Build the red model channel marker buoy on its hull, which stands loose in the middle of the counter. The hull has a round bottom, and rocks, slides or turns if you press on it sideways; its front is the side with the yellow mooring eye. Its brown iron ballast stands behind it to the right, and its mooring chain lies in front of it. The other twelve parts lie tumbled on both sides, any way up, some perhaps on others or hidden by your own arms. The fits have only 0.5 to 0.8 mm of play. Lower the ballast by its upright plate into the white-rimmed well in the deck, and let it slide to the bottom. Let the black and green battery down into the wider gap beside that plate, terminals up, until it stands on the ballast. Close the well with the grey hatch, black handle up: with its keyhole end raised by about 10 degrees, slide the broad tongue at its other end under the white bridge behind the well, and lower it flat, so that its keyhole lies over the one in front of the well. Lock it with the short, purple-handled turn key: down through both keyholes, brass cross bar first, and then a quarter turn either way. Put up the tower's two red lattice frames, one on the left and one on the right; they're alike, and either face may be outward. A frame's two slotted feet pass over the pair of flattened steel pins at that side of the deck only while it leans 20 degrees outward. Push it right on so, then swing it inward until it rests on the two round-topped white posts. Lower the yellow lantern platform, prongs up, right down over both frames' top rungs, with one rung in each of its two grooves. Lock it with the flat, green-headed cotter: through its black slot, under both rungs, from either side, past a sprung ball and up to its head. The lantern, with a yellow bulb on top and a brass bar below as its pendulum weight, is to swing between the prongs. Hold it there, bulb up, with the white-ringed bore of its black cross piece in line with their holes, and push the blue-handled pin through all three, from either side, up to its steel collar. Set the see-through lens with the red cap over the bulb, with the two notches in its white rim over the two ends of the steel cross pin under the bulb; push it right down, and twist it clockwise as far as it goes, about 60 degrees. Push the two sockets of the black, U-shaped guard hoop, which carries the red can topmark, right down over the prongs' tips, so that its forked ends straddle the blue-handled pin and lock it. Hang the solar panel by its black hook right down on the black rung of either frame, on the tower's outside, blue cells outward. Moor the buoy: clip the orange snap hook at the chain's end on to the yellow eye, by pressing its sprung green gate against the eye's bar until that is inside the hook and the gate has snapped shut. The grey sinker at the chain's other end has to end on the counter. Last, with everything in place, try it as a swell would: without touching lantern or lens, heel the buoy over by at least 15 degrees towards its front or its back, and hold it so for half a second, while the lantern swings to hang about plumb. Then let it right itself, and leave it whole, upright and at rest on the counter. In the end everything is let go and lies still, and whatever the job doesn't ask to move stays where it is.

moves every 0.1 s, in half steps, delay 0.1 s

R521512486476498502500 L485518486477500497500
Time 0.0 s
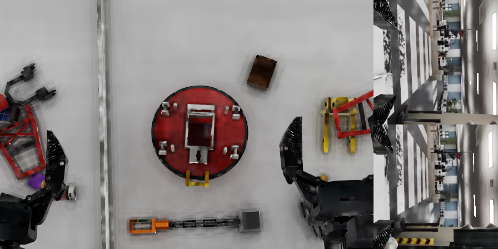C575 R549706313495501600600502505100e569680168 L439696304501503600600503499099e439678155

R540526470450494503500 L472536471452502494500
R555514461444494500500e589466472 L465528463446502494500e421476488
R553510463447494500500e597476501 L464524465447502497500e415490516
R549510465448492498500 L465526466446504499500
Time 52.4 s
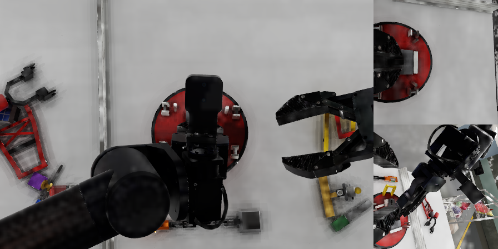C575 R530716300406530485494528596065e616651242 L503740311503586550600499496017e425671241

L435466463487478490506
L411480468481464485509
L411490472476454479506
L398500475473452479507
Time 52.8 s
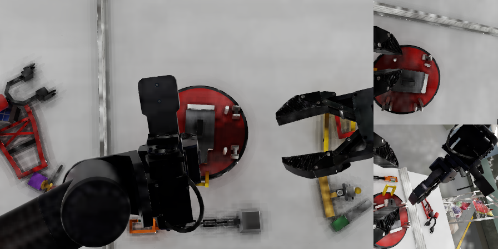C575 R530716300406530485494528596065e616651242 L488735304502592538597490520026e414670235

L388504475475452481505
L381508475473450482500
L381512472473452482500
L380514476475452481500
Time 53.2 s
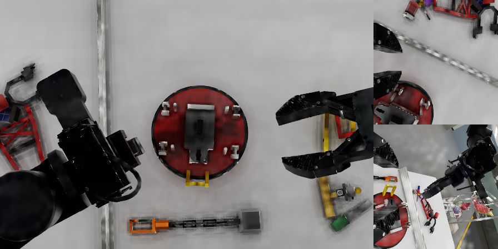C575 R530716300406530485494528596065e616651242 L465737298506598520582484554030e402668225

L381518478475450481500
L389520481473450482500e453466472
L398522483472450484500e460466480
L405532486477458487500
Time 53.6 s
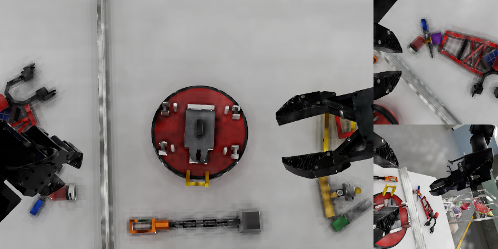C575 R530716300406530485494528596065e616651242 L444741292517599503556488582030e393663217

L414542487483466489500
L448530488489482494500
L477510497497494500500
hold
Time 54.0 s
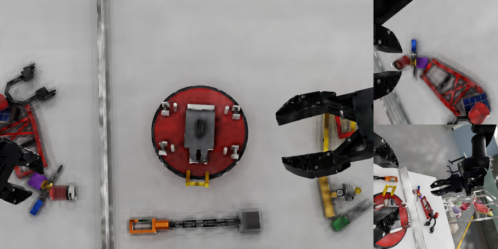C575 R530716300406530485494528596065e616651242 L434747291521598498543493590030e391661216

hold
L499530504495500504500
L498560509492500507500
L502558507491502506500
L499556504494500505500
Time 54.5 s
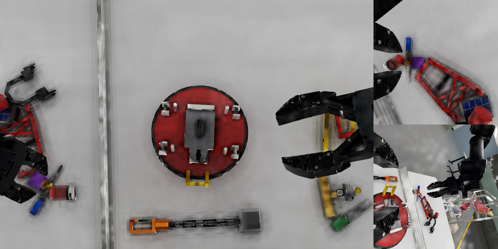C575 R530716300406530485494528596065e616651242 L434755291518598494544498590030e395664219

L502560504
L504542498
L501524498
L500522503
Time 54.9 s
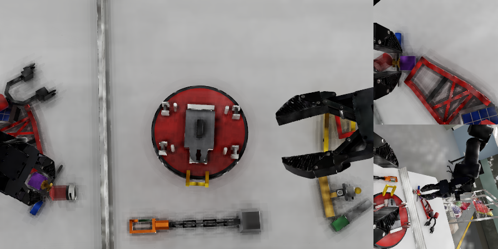C575 R530716300406530485494528596065e616651242 L434764292517598493543499590030e399667222

L503516500
L500504500
L499500502499500502470
L499500502499500502470
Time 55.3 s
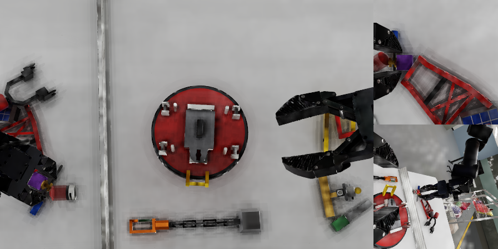C575 R530716300406530485494528596065e616651242 L435766292517598492543500590025e400667222

L499500502500500500476
L499500502500500500476
L499500502500500500476
L498490499
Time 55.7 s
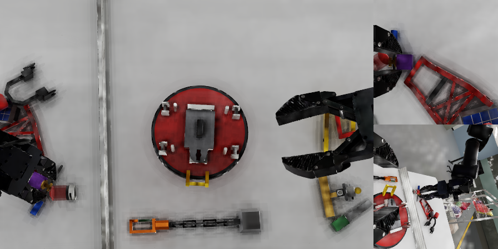C575 R530716300406530485494528596065e616651242 L435766292517598492543500590025e400667223

L500478500
L500454500
L500434500e468472493
L500456503e477478497
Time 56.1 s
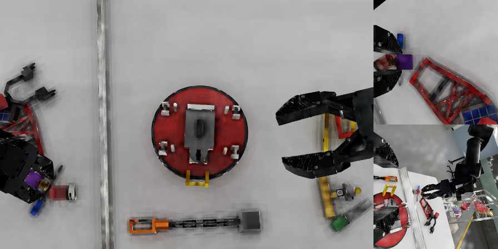C575 R530716300406530485494528596065e616651242 L435758291517598492543500590025e398665222

L500484503
hold
hold
hold
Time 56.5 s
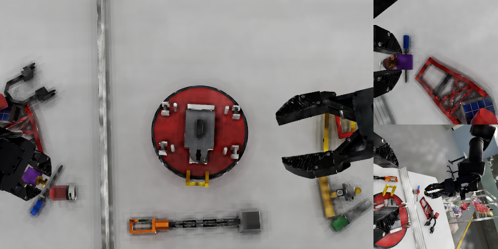C575 R530716300406530485494528596065e616651243 L435756292517598493544499590025e394662220

hold
R479484501524488498491 L478480499514524505490
R456468505550474497491 L459462501529548512490
R441456508558468499483 L459454504535554514490
R440458510558470499487 L479456501533556513490
R439462511558470499482 L489458502532558511490
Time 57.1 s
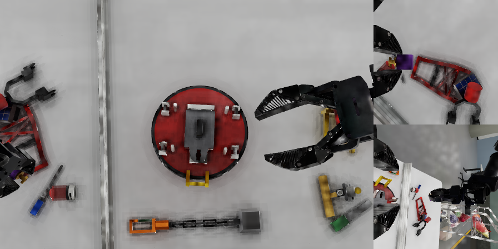C575 R520710301410540480475491596050e613651246 L427747293508599511574487566025e386654216

R437464510558468499488 L494458505532556511490
R438466513558470499482 L500458510533554513490
R438466513560470498487 L506458512533556513490
R439470511558470496487 L516462509532556511490
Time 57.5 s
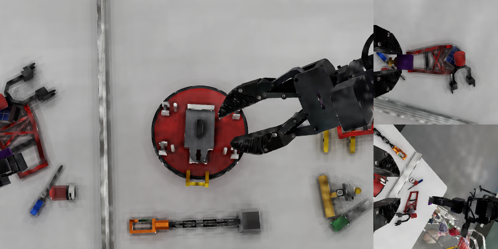C575 R508705303416551480454454576030e608651252 L426739295508594532595483527025e380645211

R437470510558468499492e467506527 L519462512533554513490
R440476510558468499495e463508525 L529464512533554513490
R440480512557470501500 L536468509530556513490
R444486510558470499500 L543470510530556513490
